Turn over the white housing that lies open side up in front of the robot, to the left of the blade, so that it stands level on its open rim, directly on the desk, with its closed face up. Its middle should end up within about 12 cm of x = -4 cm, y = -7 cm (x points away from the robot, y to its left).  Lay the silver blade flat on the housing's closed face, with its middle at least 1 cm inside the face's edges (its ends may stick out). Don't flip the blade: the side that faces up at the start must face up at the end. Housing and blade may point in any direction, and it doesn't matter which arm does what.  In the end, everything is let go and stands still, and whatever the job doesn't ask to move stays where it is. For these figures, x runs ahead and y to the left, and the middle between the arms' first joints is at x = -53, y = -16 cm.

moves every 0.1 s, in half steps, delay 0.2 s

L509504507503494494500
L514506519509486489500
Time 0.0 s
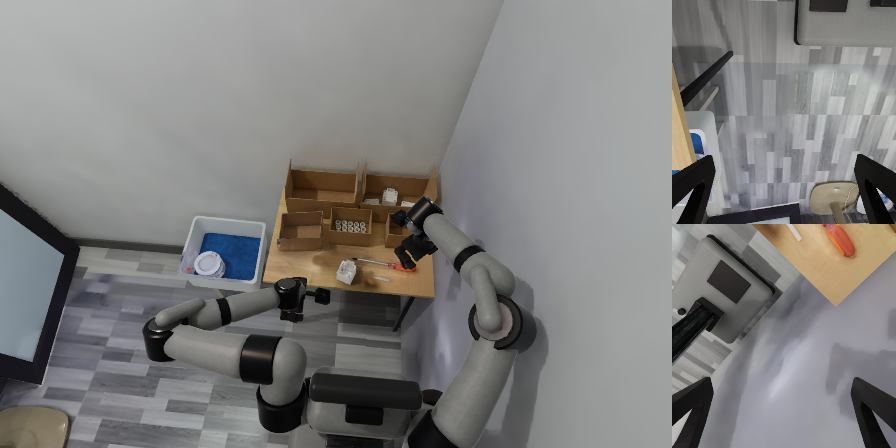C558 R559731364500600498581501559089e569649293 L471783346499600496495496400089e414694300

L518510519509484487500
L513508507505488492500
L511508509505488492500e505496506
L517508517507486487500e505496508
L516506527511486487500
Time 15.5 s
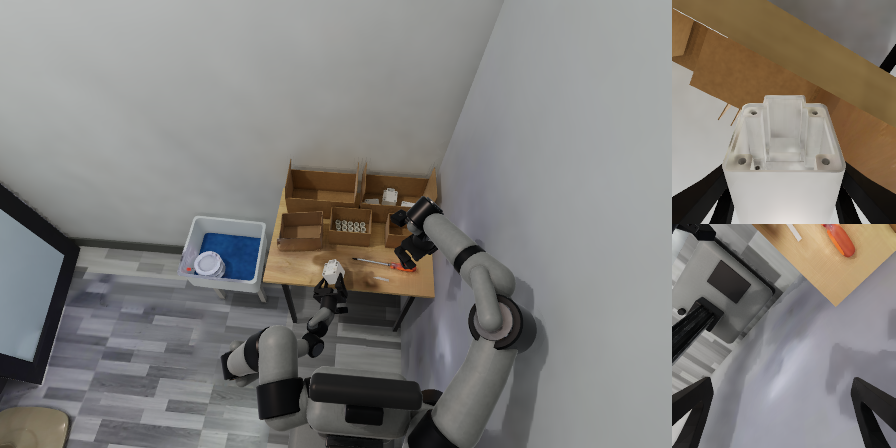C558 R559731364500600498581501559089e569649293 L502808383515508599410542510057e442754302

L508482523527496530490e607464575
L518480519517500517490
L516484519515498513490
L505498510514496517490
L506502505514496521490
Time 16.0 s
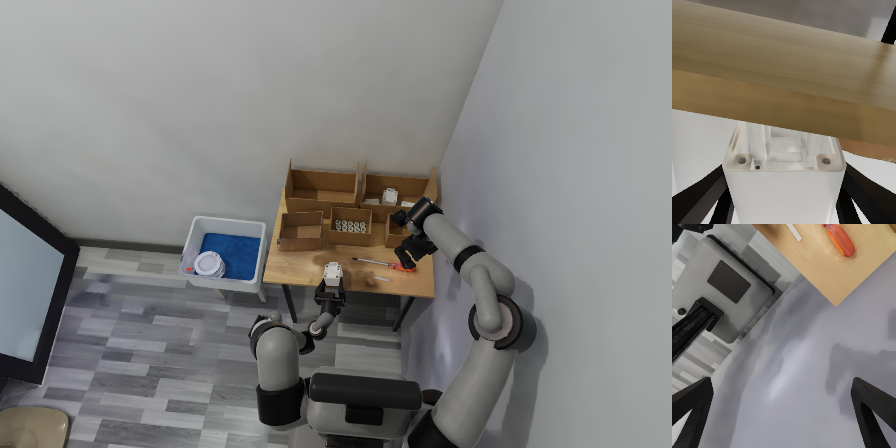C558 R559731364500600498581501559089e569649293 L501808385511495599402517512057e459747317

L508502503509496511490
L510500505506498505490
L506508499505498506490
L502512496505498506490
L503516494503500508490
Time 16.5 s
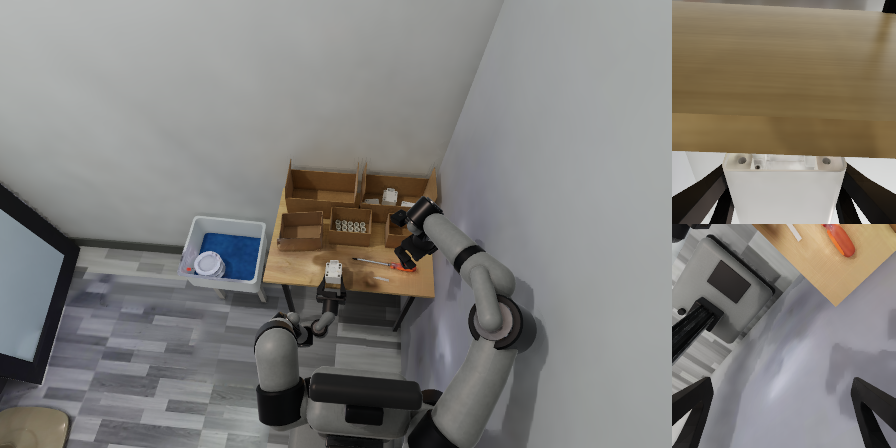C558 R559731364500600498581501559089e569649293 L501808387509488599401504510057e467748317

L504510496
L504510496
L502510498
L502512498
L500512498
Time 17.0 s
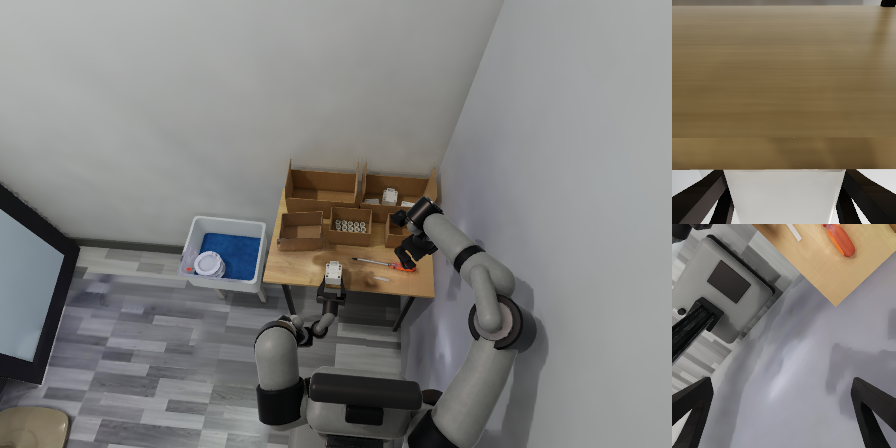C558 R559731364500600498581501559089e569649293 L502811386511486598401500511057e469750315

L500508500
L500506500
hold
hold
hold
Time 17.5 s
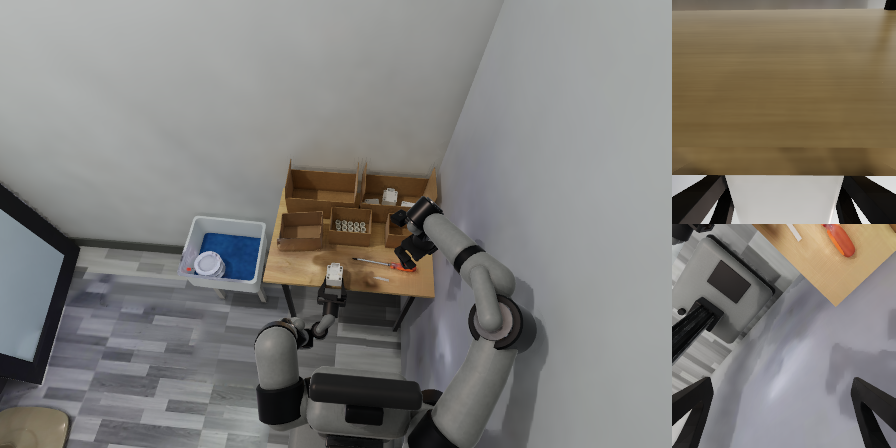C558 R559731364500600498581501559089e569649293 L502812386511487598401500511057e470751314

hold
hold
hold
hold
hold
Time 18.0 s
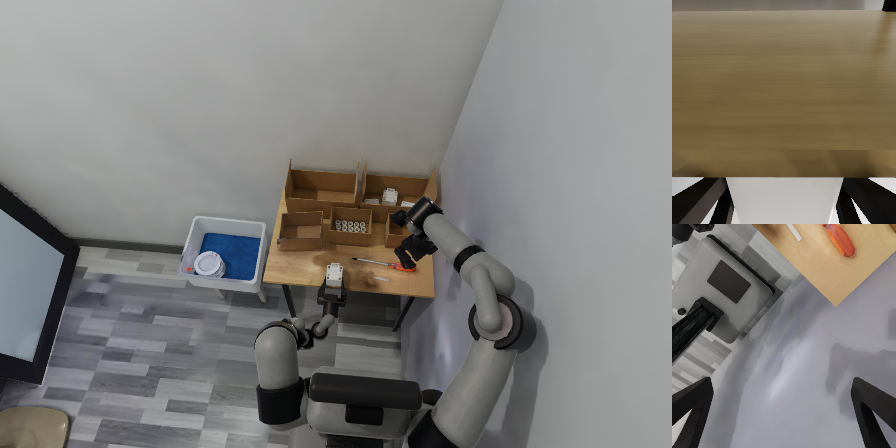C558 R559731364500600498581501559089e569649293 L502812386511487599401500511057e470751314

L500500500500498500534
L500500500500498500534
L500500500500500500529
L498500498500500500510
hold
hold
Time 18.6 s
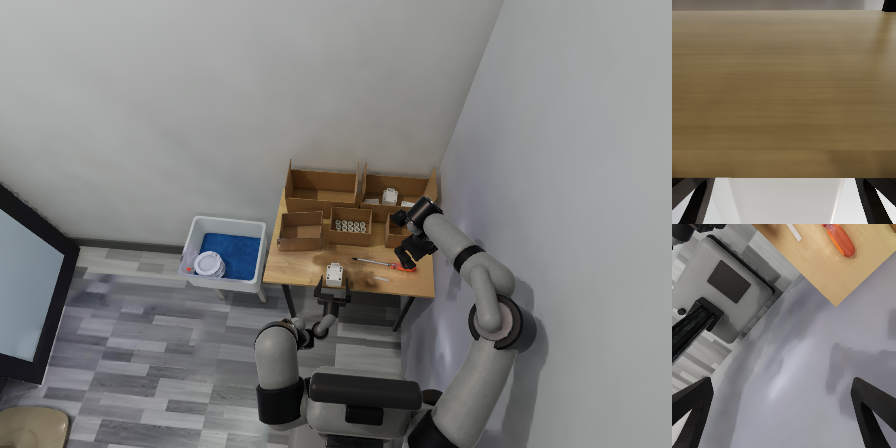C558 R559731364500600498581501559089e569649293 L502812386510487599401500510088e470751314

hold
L497496494496500500500
L497492490494500501500
L497486488490502501500
L491482489488500503500
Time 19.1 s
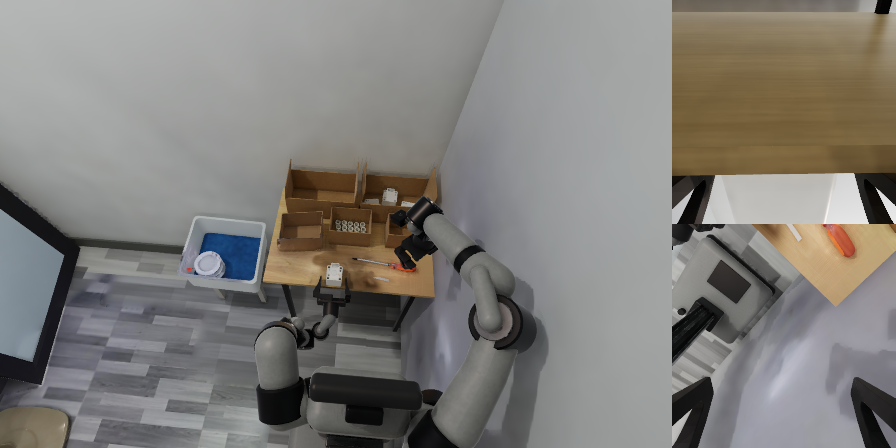C558 R559731364500600498581501559089e569649293 L502812384509489599400502509088e468748316

L491480487484500503500
L493478485484500503500
L491482491488498503500
L493482493486498501500e457464512
L497480490482496502500e449458510
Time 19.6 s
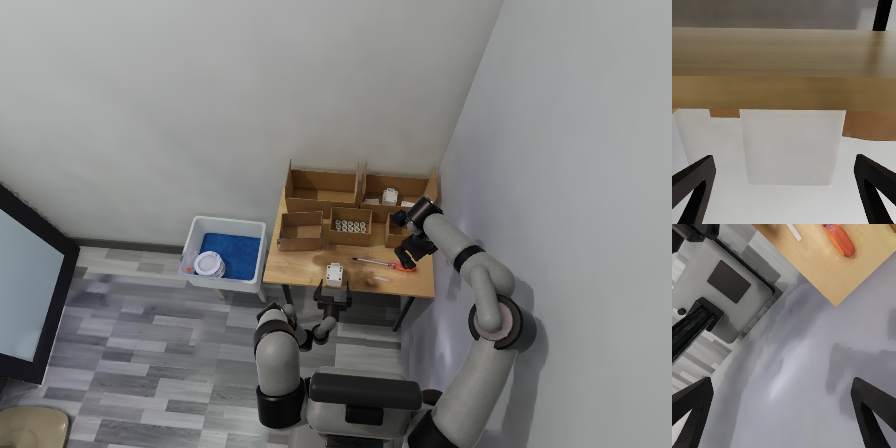C558 R559731364500600498581501559089e569649293 L502808380509504600400502509088e460737323

L501476486480498500500
L497482494488498501500
L502480500486498499500
L507482493478496500500e466462505
L515476491476496498500e462458501
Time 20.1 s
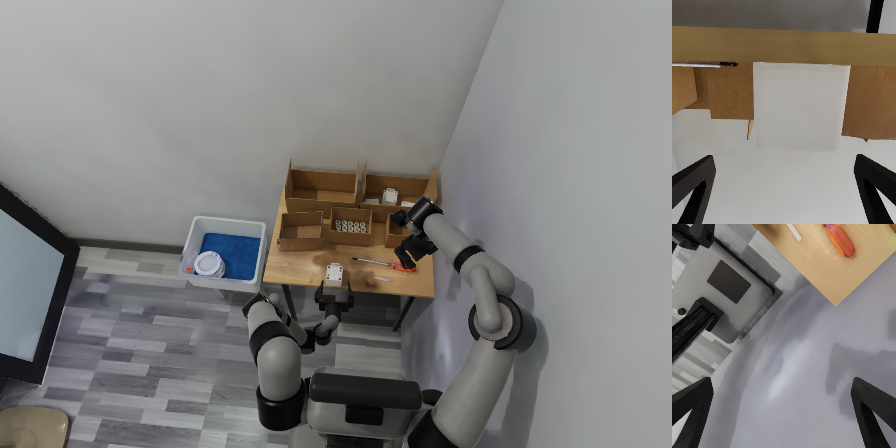C558 R559731364500600498581501559089e569649293 L504803377506520598400504506088e453727325

L510480499478492496500
L512482503478492496500
L522480504478494496500
L527482506479494494500e484480499
L525486508481492494500e484490497
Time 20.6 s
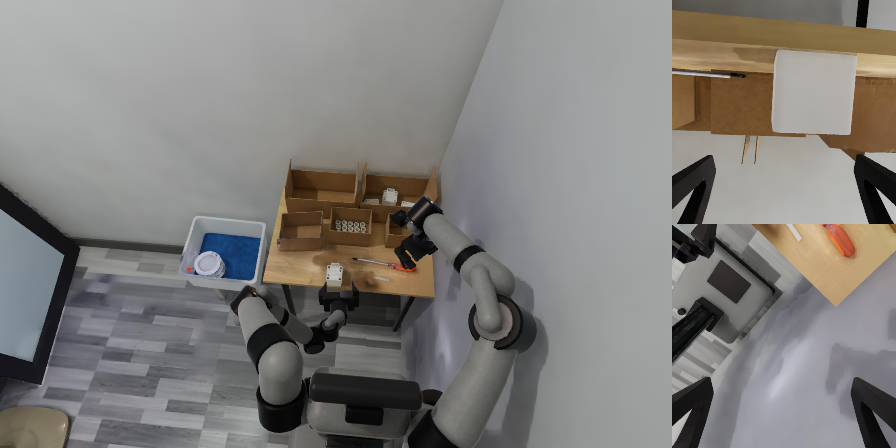C558 R559731364500600498581501559089e569649293 L508800375502539592400507499088e449721326

L520494504480490496500
L518502496482494498500
L524496502485494493500
L527494508485492493500
L533494507483492493500
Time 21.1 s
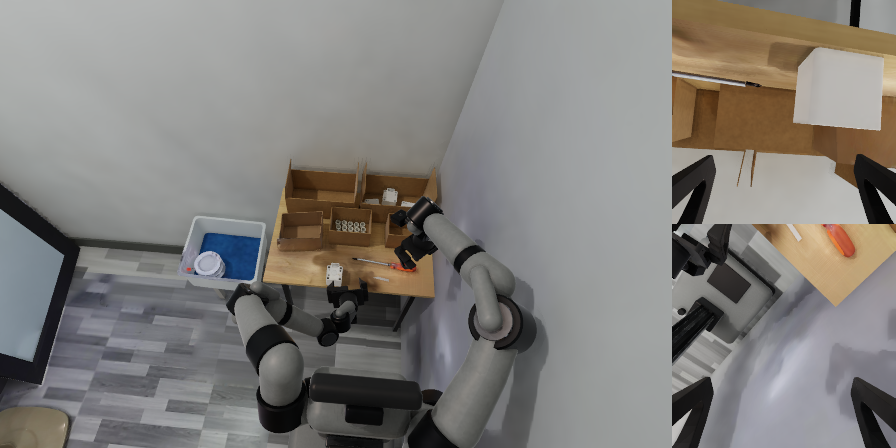C558 R559731364500600498581501559089e569649293 L513799377497552585401510490088e448718327

L536496503483494493500
L538496503485494491489
L538498503485494491489
L538500503485492491494
L538502499483492491500
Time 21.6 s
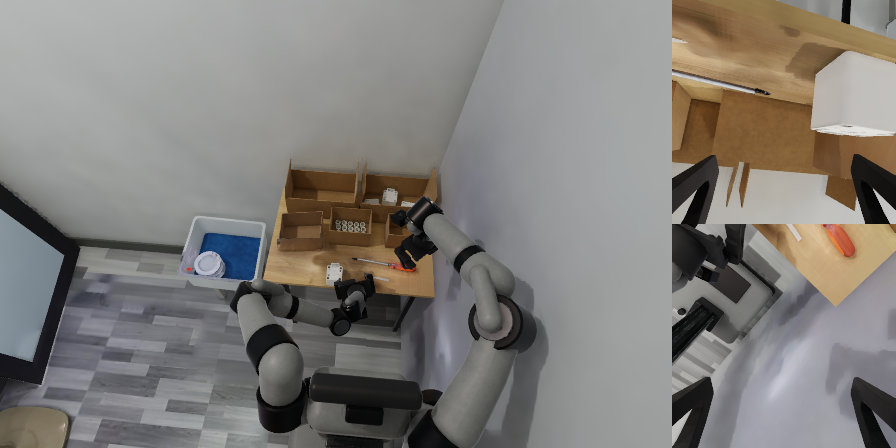C558 R559731364500600498581501559089e569649293 L520797380492564576403514478077e451718329

L526504498490496495500
L520504500490494497488
L524508500486490495488
L533504505485488491494
L530508503485488493500
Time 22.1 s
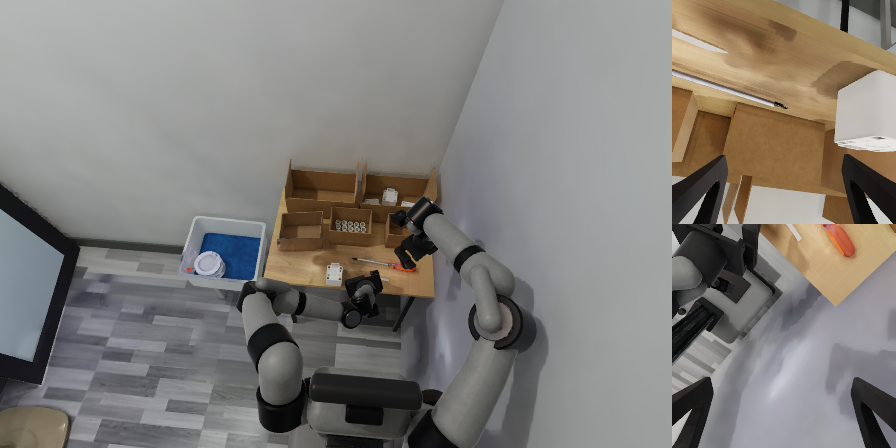C558 R559731364500600498581501559089e569649293 L527797381491572568406517470065e454721330

L528512502483488493489
L528510504483488493489
L529508506483486493493
L524508502485488493500
L526508502485488491489
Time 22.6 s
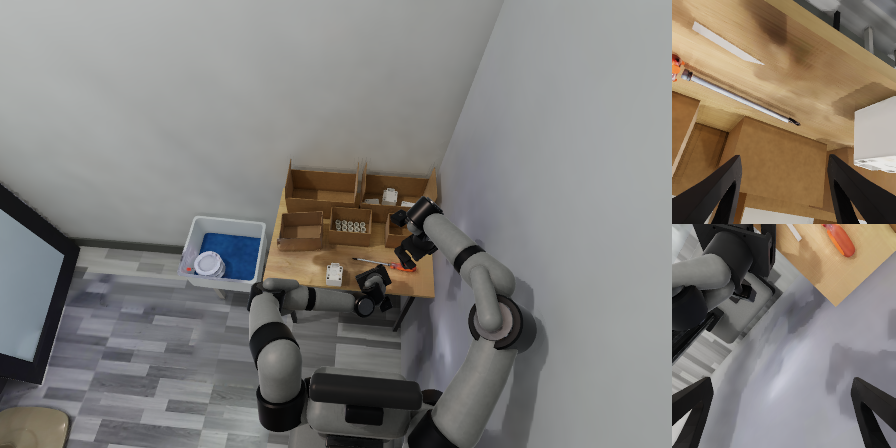C558 R559731364500600498581501559089e569649293 L533799383489581558411518457054e460725331

L526512502483486491489
L526510504485484493494
L522508498488490495500
L520508496487488493490
L516510501487486493490
